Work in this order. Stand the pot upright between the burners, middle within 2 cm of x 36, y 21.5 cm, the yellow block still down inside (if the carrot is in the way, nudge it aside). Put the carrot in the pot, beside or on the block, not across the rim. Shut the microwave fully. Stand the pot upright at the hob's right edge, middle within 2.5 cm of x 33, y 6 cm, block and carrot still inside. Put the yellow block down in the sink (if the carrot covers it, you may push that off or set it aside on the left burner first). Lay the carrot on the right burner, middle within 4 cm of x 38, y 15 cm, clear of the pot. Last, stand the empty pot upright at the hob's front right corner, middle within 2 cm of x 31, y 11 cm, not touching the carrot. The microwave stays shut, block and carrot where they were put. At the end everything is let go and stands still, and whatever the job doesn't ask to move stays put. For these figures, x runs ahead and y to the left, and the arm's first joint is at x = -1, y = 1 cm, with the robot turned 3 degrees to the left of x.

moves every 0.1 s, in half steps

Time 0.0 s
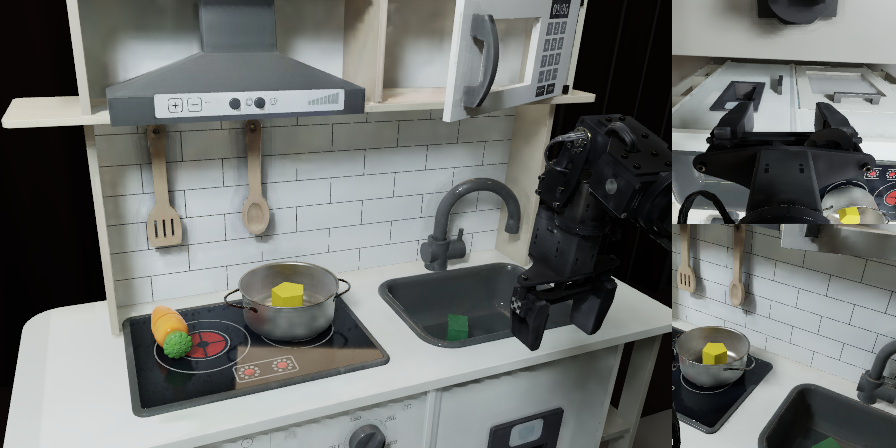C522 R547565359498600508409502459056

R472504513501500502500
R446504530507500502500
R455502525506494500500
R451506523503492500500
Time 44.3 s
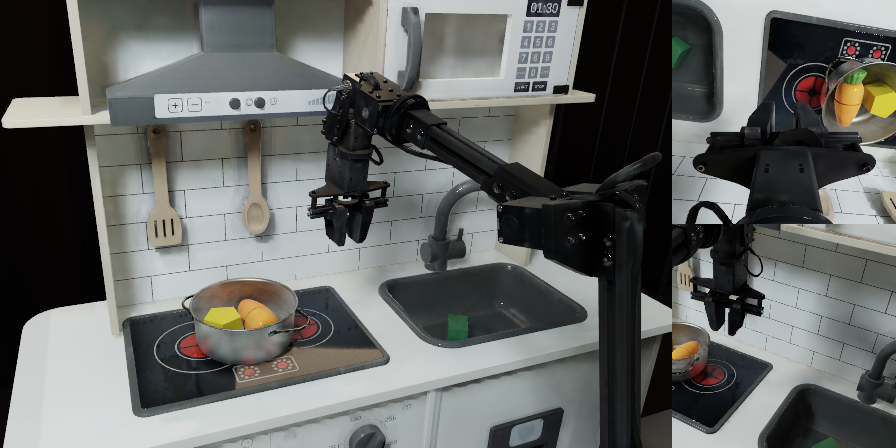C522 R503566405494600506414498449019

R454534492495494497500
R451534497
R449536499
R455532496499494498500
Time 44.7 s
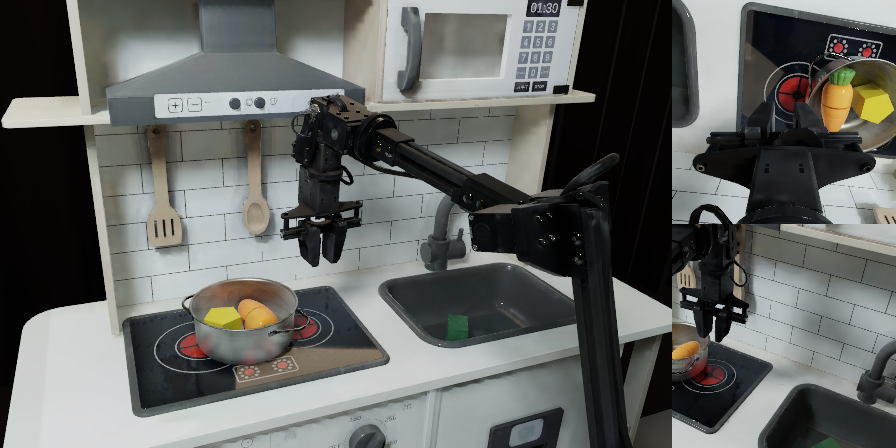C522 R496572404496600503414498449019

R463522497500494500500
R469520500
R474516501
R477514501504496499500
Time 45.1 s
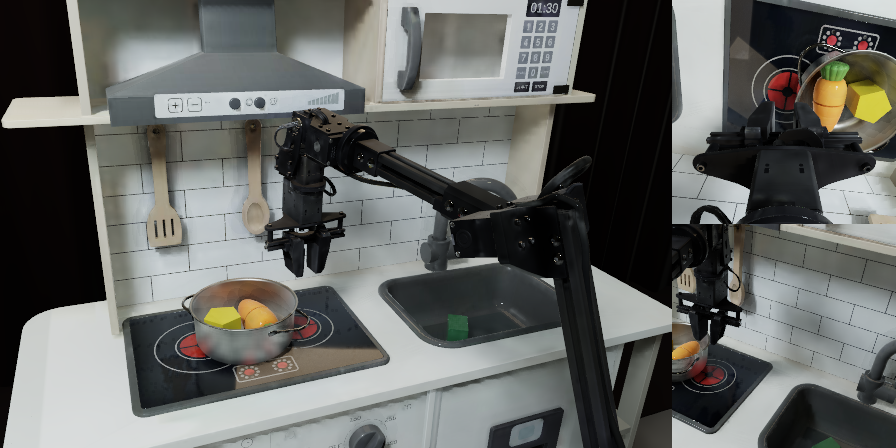C522 R492575405496600503415498448019

R479512500506498500500
R477510498
R480510498
R482512500503496500500
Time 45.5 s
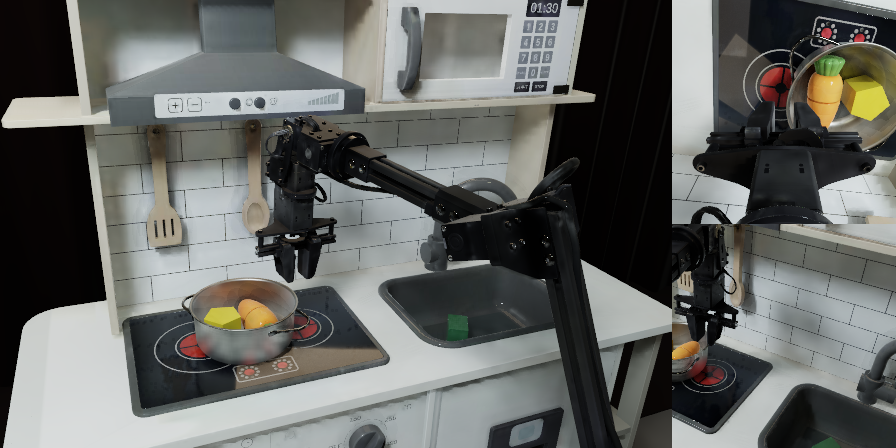C522 R489577406495600503415497448019

R483508499
R487504498
R490502498
R490502498
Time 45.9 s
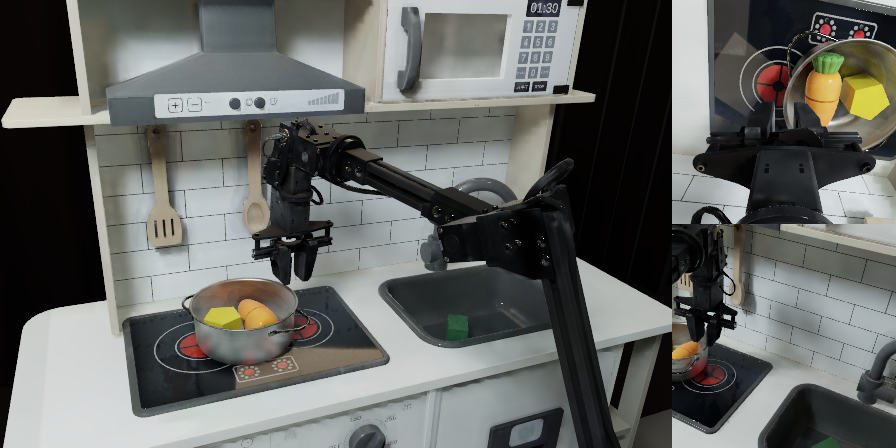C522 R488578406495600504415497448019

R492500496
R492498496
R492500496
R492500496
R492500496
R492498496
R492500496
R492498496
R492500496
R492500496
R494526490495498494500
R496548485487498488500
R494540487488496489500
R492538494496496495500
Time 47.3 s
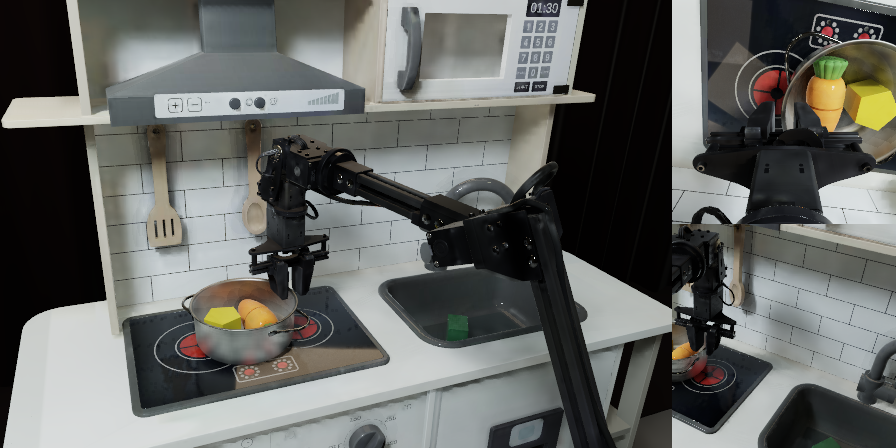C522 R488583406498600499415498448019

R492536496
R493526495
R493510495501498502480
R493504495501498502480
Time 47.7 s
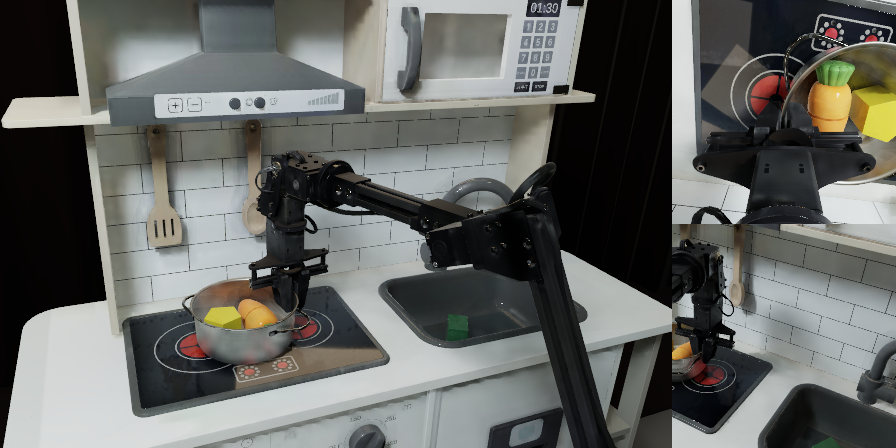C522 R488587406498600499415498448007

R493502495502496499492
R495506497502498499494
R495504497502498499494
R495504497502496499494
R495486497
R492470496
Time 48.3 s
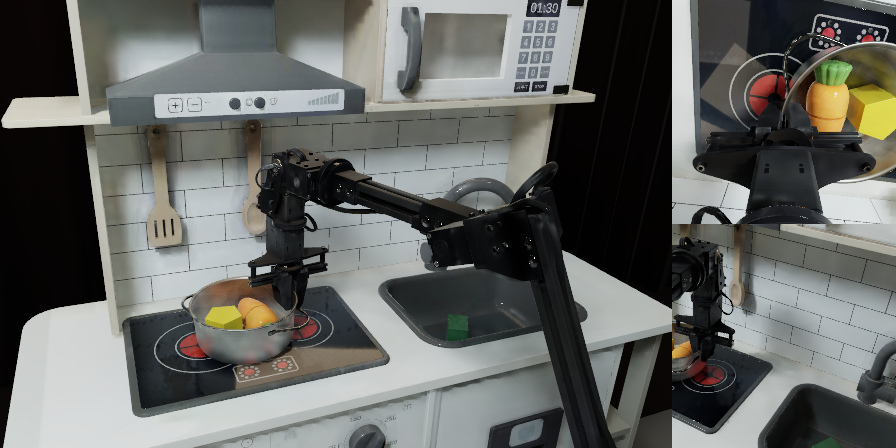C522 R488586405498600498415498448006

R493468495
R493470498
R493482495
R493490495
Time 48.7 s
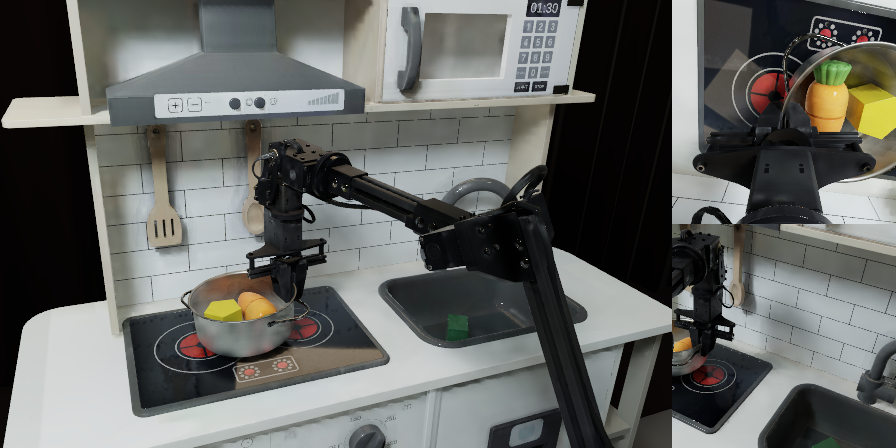C522 R487584405500600497415498448006

R495494494
R495494494
R495494494
R495494497
R493494495
R495492497
R496494495
R495494494
R493494495
R493494495
R496494495
R495494494
R524490501504502502495
R552486506505508503495
R556480508507510505495
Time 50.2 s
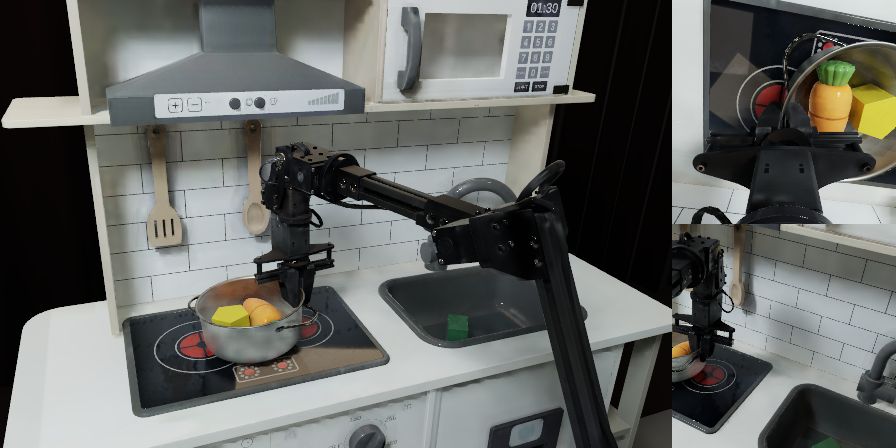C522 R491585404501600496414498449006

R563480510507512505495
R576484512507516502495
R567482509507512502495
R566484507505512503495
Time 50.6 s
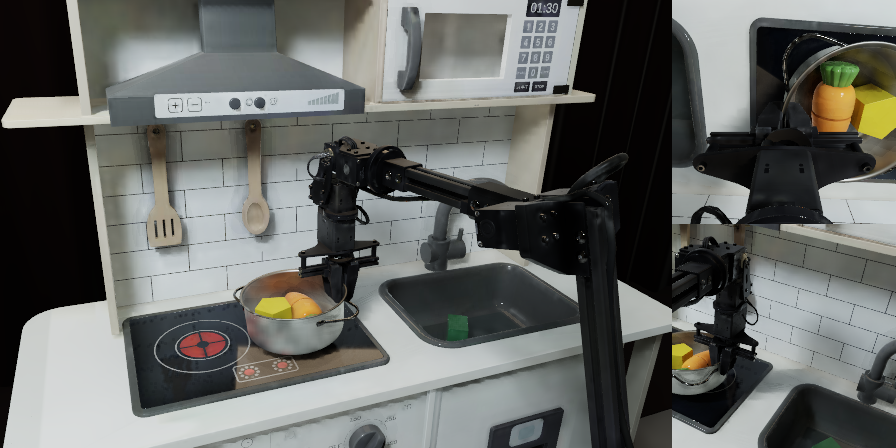C522 R504583405499600497409498458006

R572484507505514503495
R566486507506514500495
R559492508507512502495
R549500506507510502495
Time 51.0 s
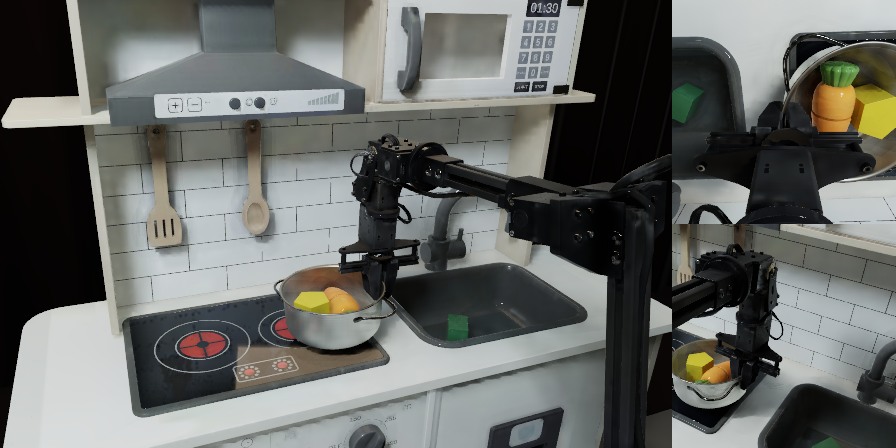C522 R515583406498600498406498466006

R545502504504508502495
R535498504504506502495
R519504504
R508510504503500497495
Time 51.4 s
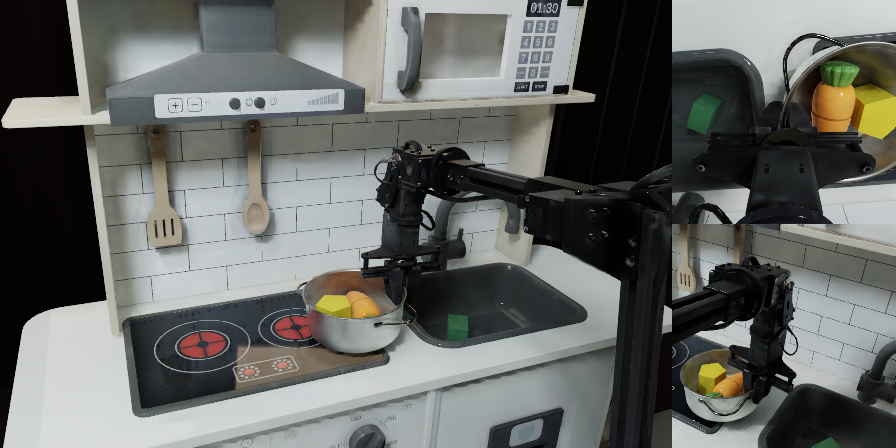C522 R521585406498600498404498471006

R504510502
R503512503
R501514504
R501514502500498500495
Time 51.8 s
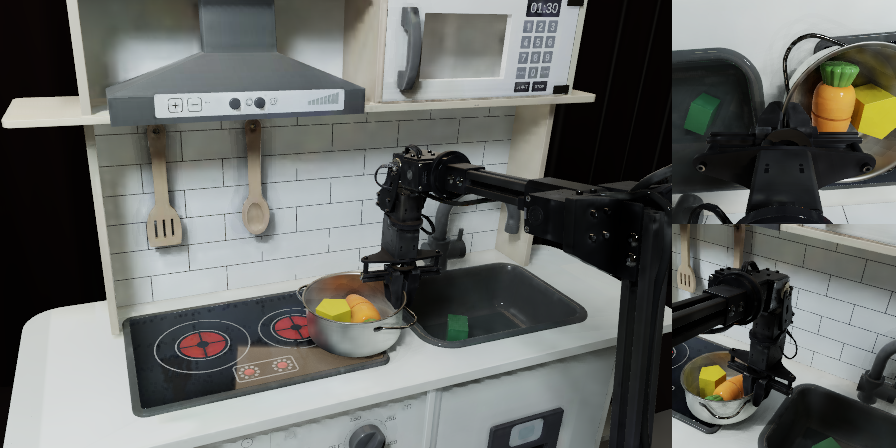C522 R520586407497600500405497470006

R504516502
R504510502502498499518
R504506502500500497518
R503504500500500497513
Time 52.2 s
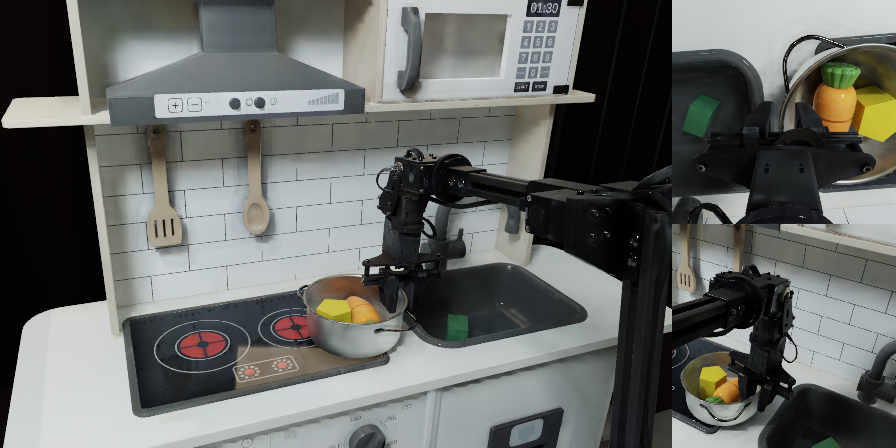C522 R521587407497600499405497470022

hold
hold
hold
hold
hold
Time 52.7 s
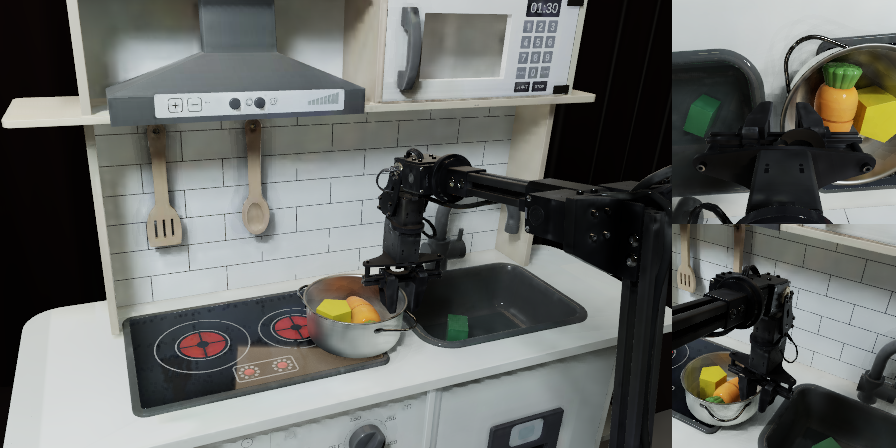C522 R521587407497600500405497470022

hold
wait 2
R499462498501498502500
R500422500504500502500
R472428492503486500509
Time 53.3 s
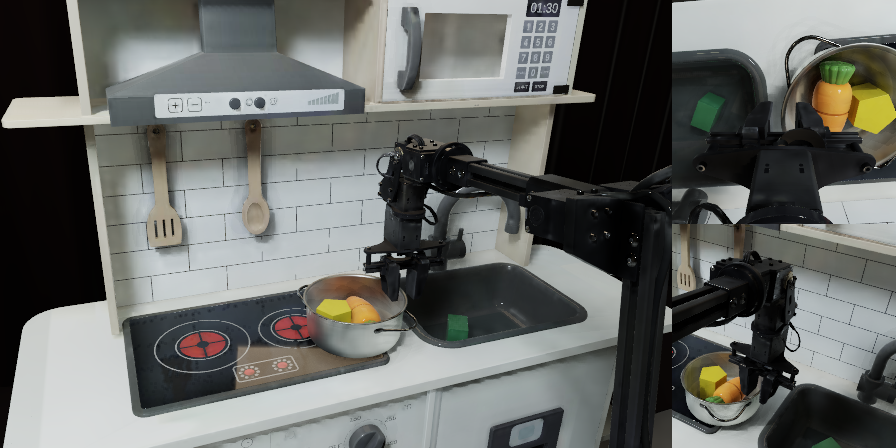C522 R521581407498600499405498470024

R449458486500474500509
R457480486497478500505
R450492482497476500512
R452500483499474498511
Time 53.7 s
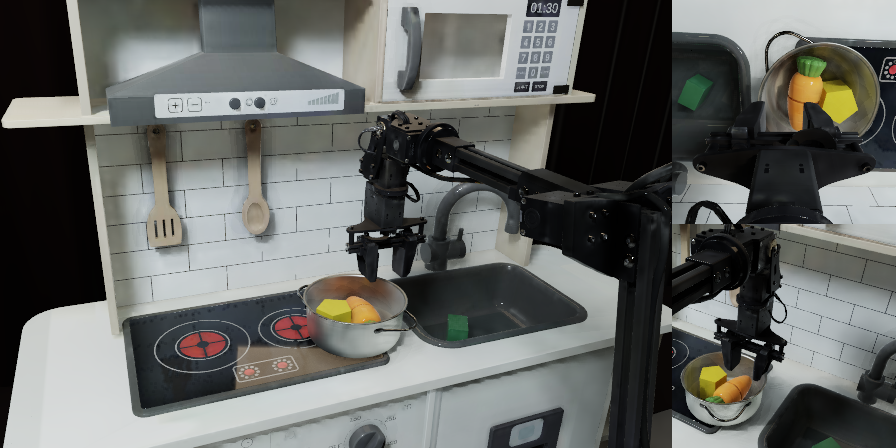C522 R514576405498600500410498457038

R452504483498474501506
R463502487498480501500
R470502486497484500509
R473500489499486498509
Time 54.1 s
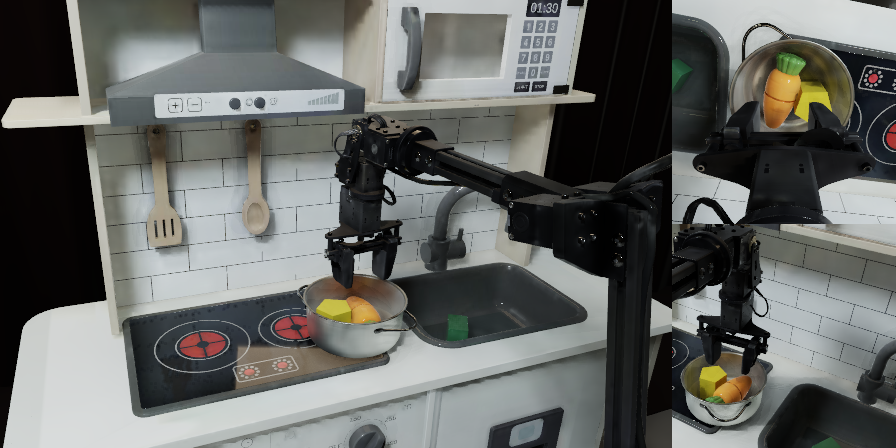C522 R508577403498600500415498447047

R474500488500488500506
R477500488498488501500
R478500490498488501500
R479500491499488498500
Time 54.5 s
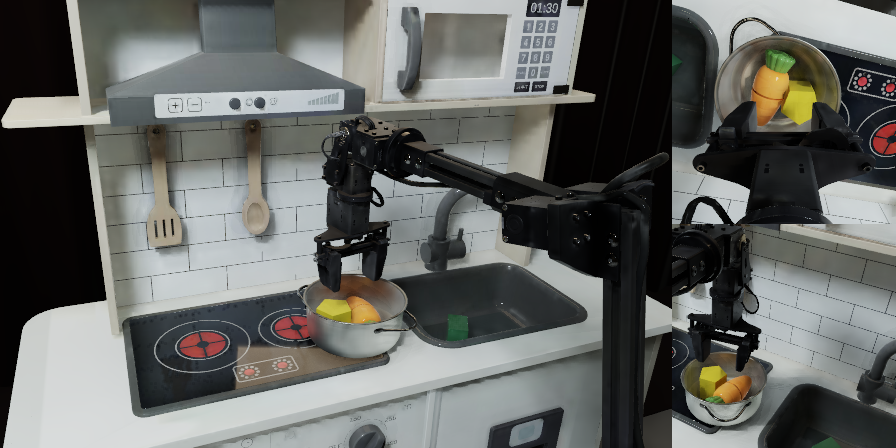C522 R505577402498600499418498442050

R479498491500488500500
R485500492497448500500
R492500494497406500500
R493498495498394501500
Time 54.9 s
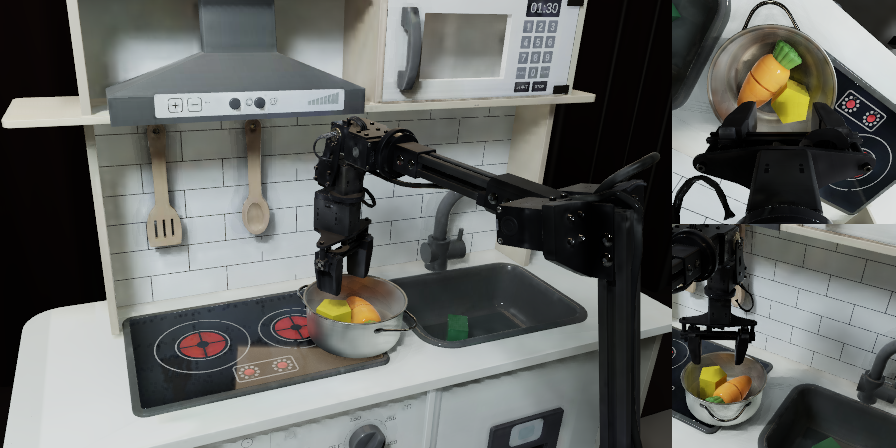C522 R503577402498600499453498412050

R493498495498396501500
R495500494498396501500
R495498494498396501500
R495498494500440500500
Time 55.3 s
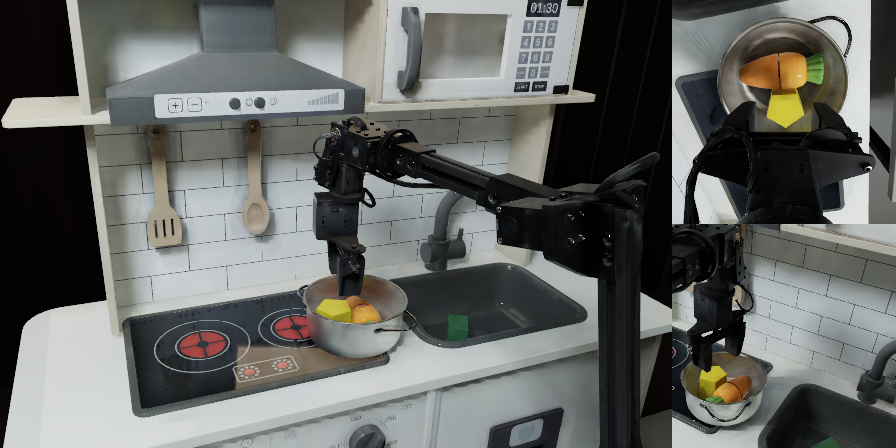C522 R503577402498600498522499402050

R493498495500484500500
R493496495
R495498494
R495498494
R496498495
R496496495
R495496497
R496498495
R496498495
R496498495
R496496495
R496498495
R493498495
R495496497
R493520495
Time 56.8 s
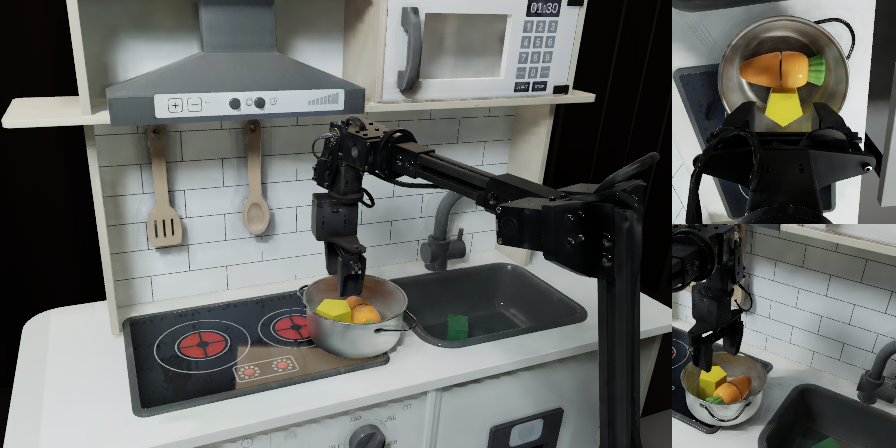C522 R503577401498600498525499403051

R494546492498494501500
R494552492499492498500
R492544491499494498500
R494538492
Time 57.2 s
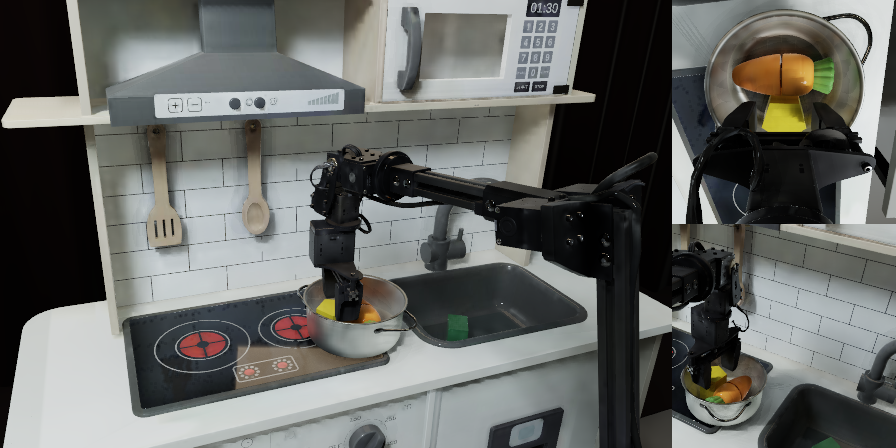C522 R502586401498600499526499404051

R495536494
R496518495498498501460
R496508495497498500460
R495502497500496500461
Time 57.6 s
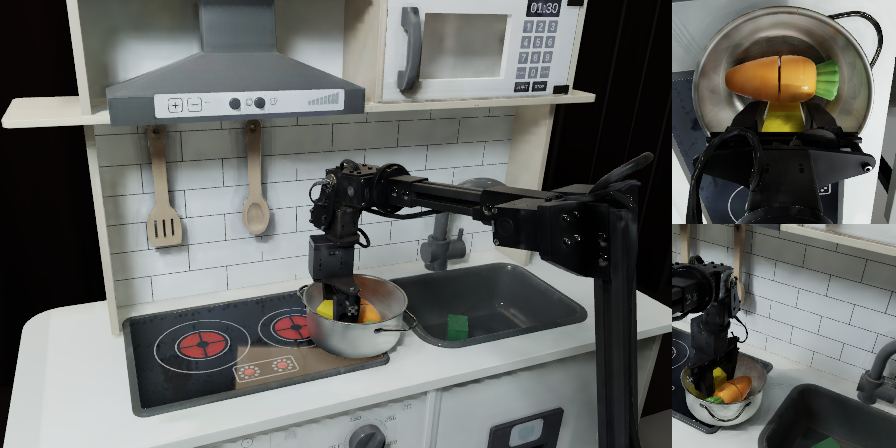C522 R502589401498600498527499404039

R496502495498498501462
R496502495498498501462
R495468497501498502490
R496434498503498503490
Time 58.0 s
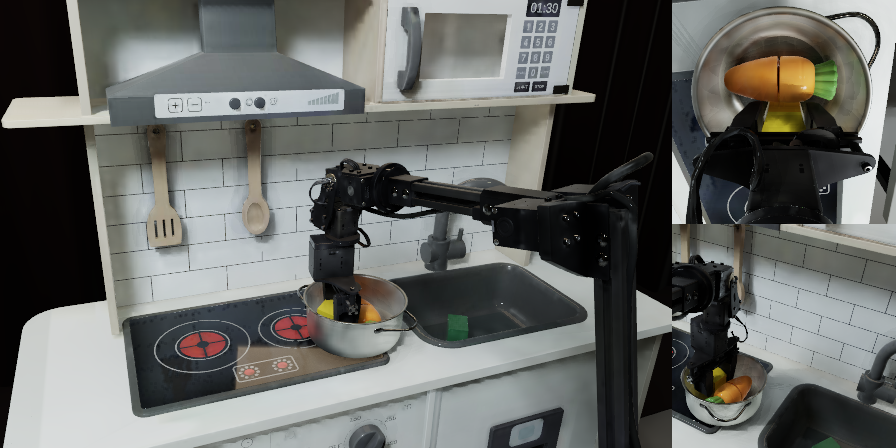C522 R502587401499600497527498404039

R496424495
R496430495
R496444495500498500490
R494460500499498498490
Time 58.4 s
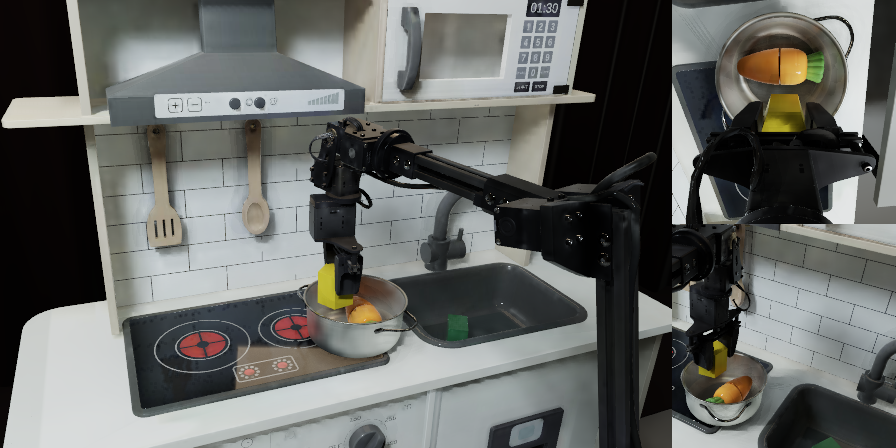C522 R502576401499600497527498404039

R494480500
R495492497
R498496494
R496496495
R496496495
R496496495
R496496495
R496498495
R496498495
R496498495
R497498497
R497498497
R496498495
R497498497
R526496509501506502490
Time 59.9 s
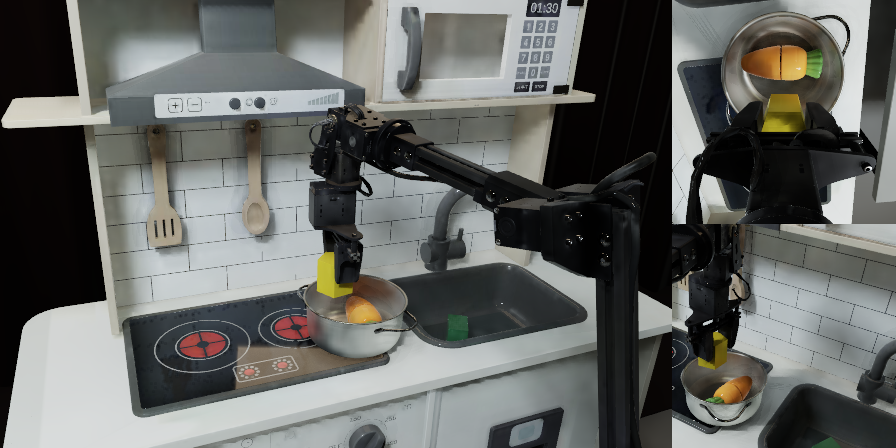C522 R502573401499600498527499404039

R554496520501514502490
R558492522503516503490
R567494530503520503490
R573494530503520503490
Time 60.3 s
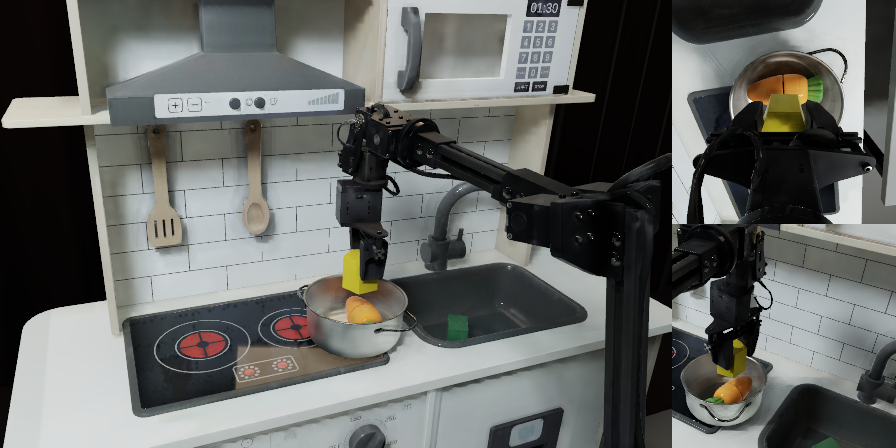C522 R511574405499600498519498402039

R577498532501522502490
R555498522501516502490
R553500526501516502490
R563502531501518502490
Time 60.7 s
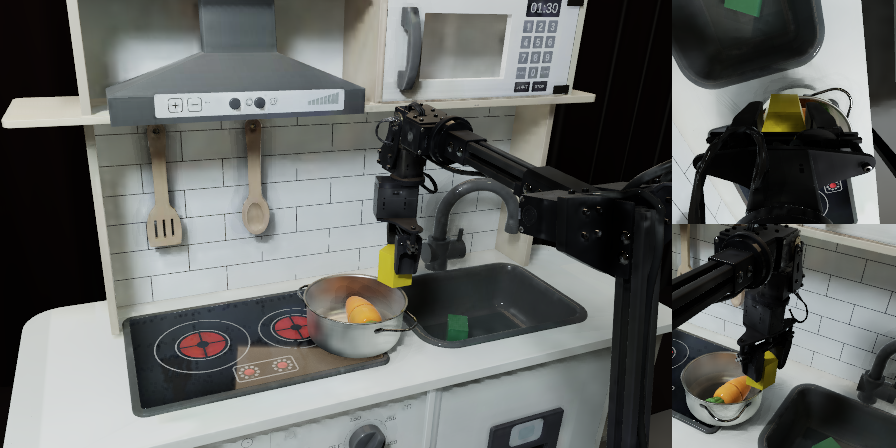C522 R522574409498600498509498400039

R572504539501522502490
R556504529501518502490
R556500523500516500490
R566500525498518501490
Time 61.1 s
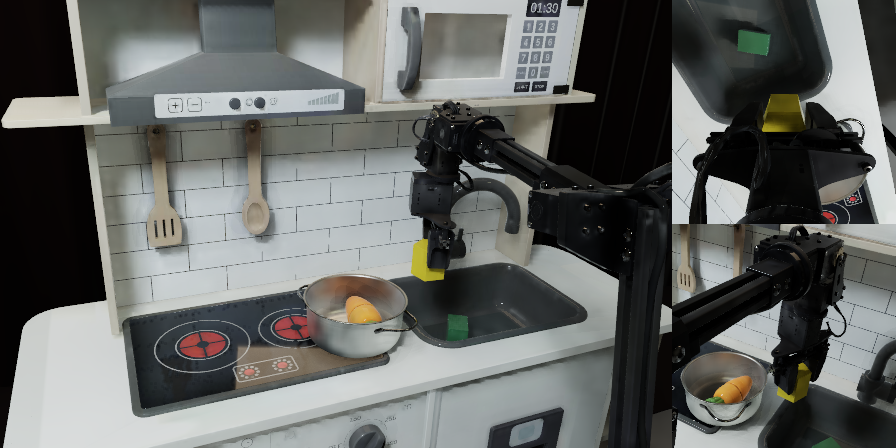C522 R532574414498600499498499400039

R579502528497522500490
R558502519497518500490
R556506520497516500490
R563506525498518501490
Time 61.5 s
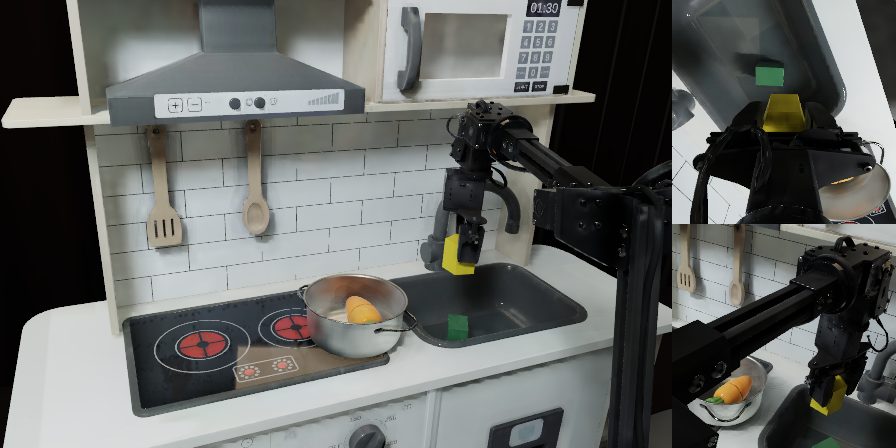C522 R543575419498600499487499401039

R577508529498524501490
R558508519498516501490
R544530512498520501490
R539550512498526501490
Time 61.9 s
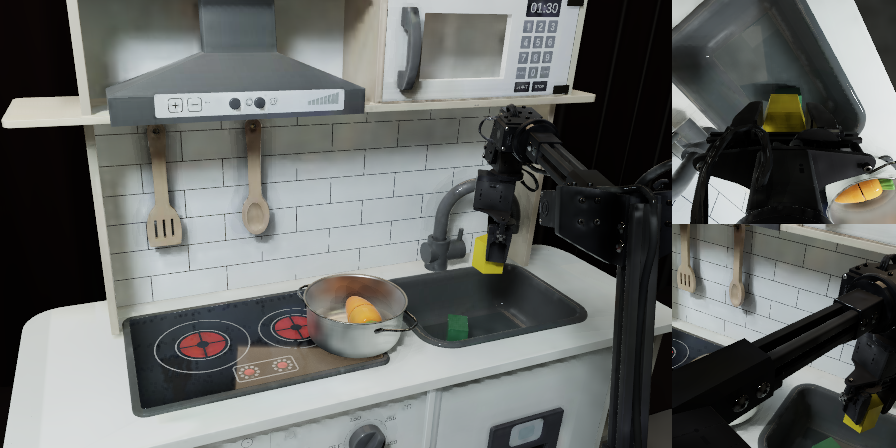C522 R553577424498600500475499403039

R543558516500530500490
R533570509498528501490
R520574502498524501490
R512570498498522501490
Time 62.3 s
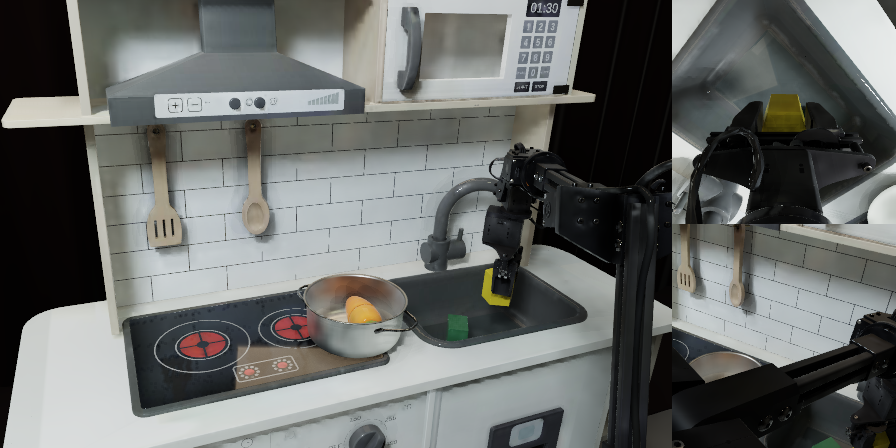C522 R557591426498600500459499409039

R507548499498514501490
R507536499498510501490
R507536499498510501490
R506536498498510501490
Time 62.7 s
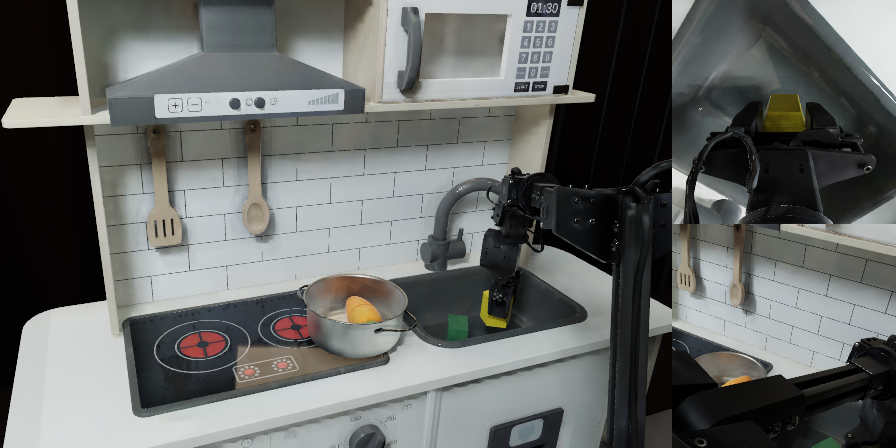C522 R558598426498600500454499411039

R506530498498510501490
R506522500500508500490
R506518500
R504518499
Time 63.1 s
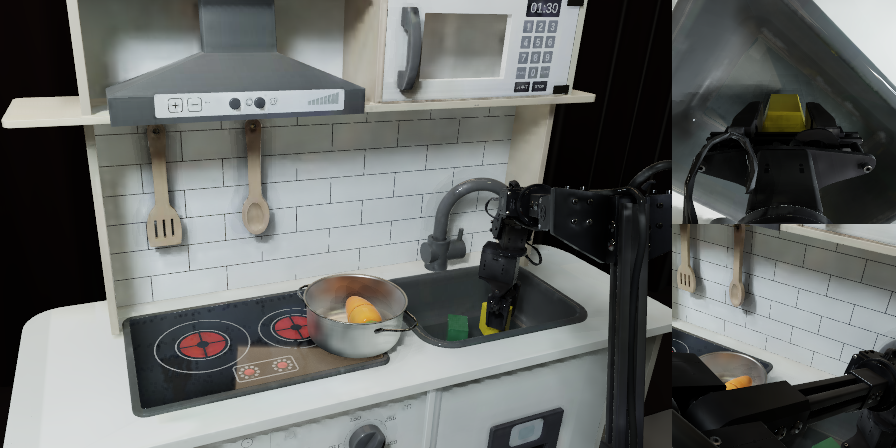C522 R558603426498600500451499413039

R504516499
R503518497
R507516499
R504512499
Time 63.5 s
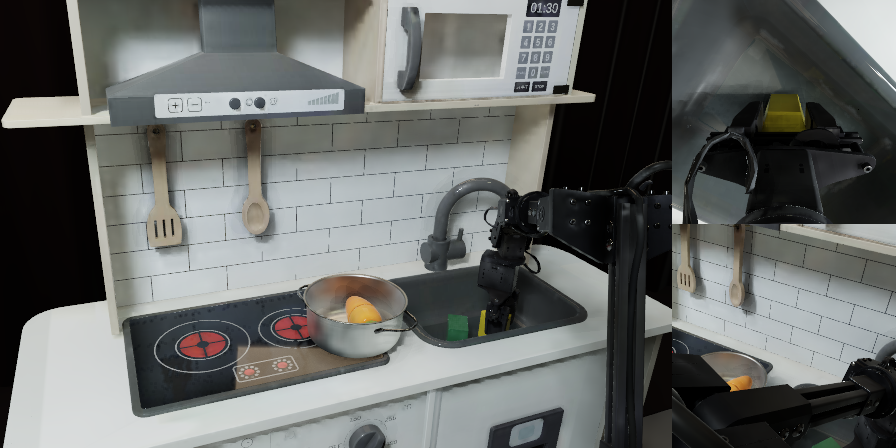C522 R558605426498600499451498413039

R504506499500504500514
R506502500501504502513
R506500500501502502512
R504500499
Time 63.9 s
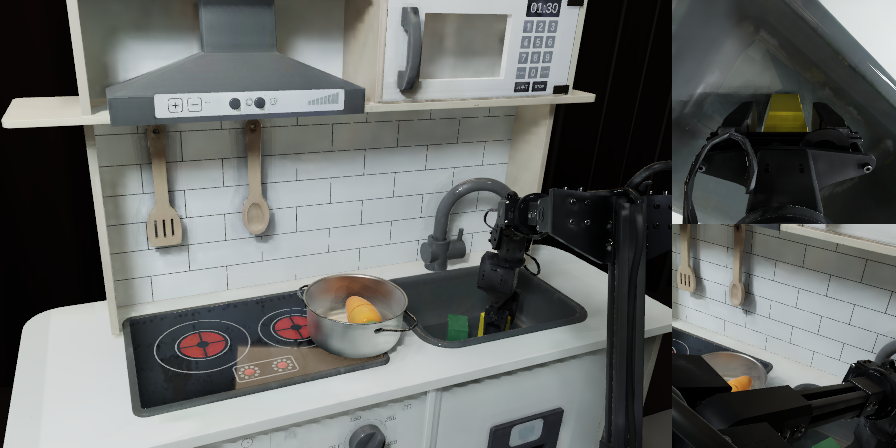C522 R558606426498600500451499413051

R506500500
R506502500
R504500499
hold
R504502499
R504500502
hold
R504500499
R506500500
R504502499
R504500499
R504500499
hold
R506500500
R504500502
hold
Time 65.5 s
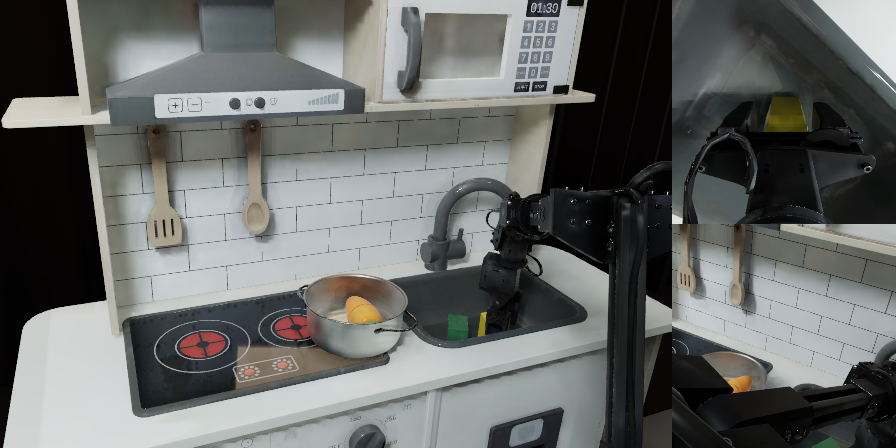C522 R558606426498600500450498413052

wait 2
R501456502503504500500
R501412504506504500500
R501400502504518499500
R503400503506532500500
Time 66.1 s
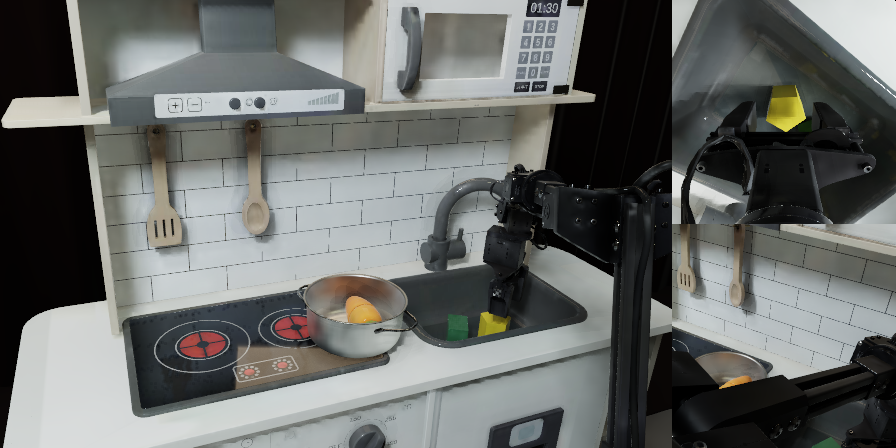C522 R559594426498600499443498418052

R492414499503534500500
R483422499503532500500
R475430495502534499500
R470436489503534497500
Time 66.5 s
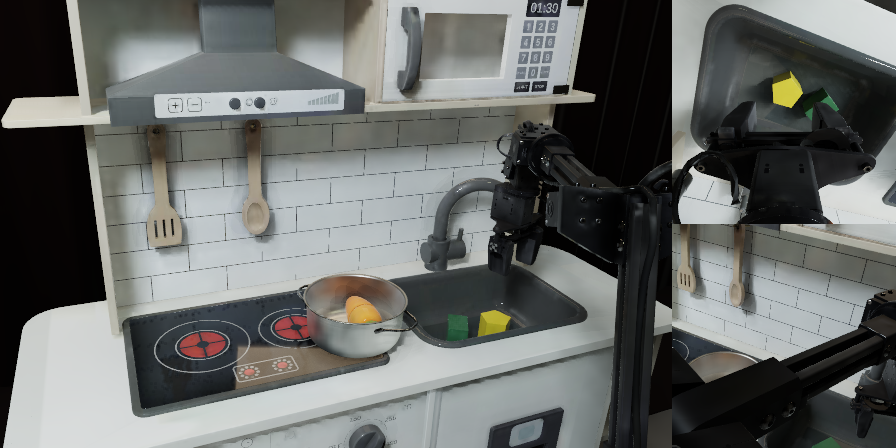C522 R558580425498600500422498438052

R451460479506526498500
R429480468507518496500
R425486467506512498500
R423492468507508496500
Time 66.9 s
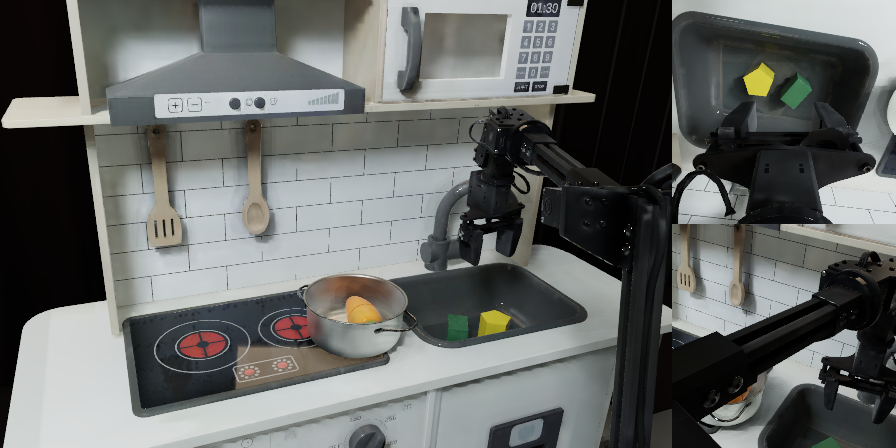C522 R548576420499600503412501452052

R422494466507508496500
R418494465507506496500
R442494475506502498500
R445496475506502498500
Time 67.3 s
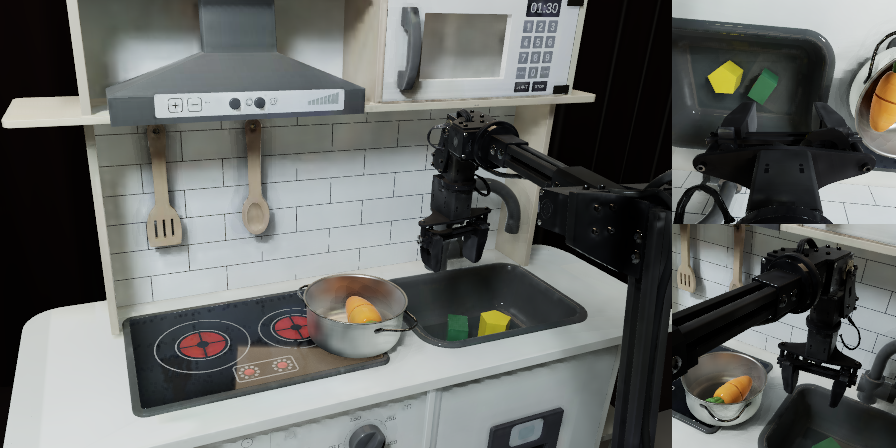C522 R536576415502600507409504459052

R436498470507508496500
R422498464507506496500
R441496474
R442502475503500497500
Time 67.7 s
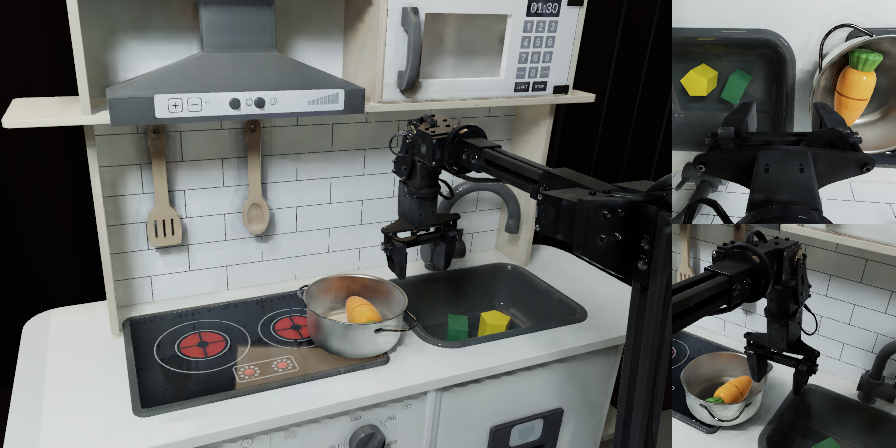C522 R526576411504599510406507465052

R445506478503508495500
R441508474503504495500
R447508477502500496500
R462508483
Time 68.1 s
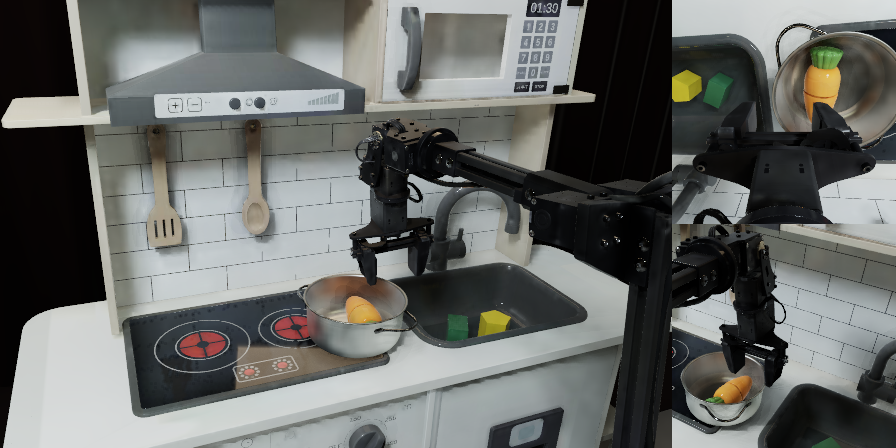C522 R517577407507599512405510471052

R469502485500500497500
R473500486502502496500
R474498488
R477500488500498497500
